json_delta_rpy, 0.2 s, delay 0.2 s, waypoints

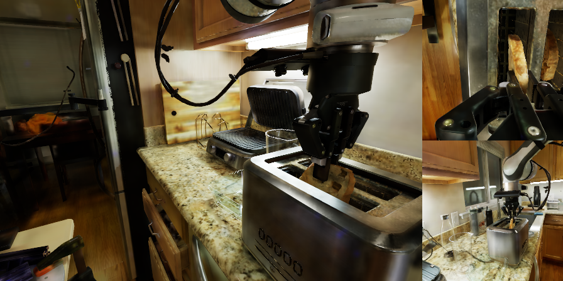R 535 -165 210, 0 0 -100, 100 0 0, 15. Camera 249 -345 351, 44 84 -30, 88 -47 -2

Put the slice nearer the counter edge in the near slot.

{"arm": {"position": {"x": -3.6, "y": 0.3, "z": -13.7}, "rotation": {"roll": 0.2, "pitch": -0.6, "yaw": 0.2}, "grip": 0.16}}
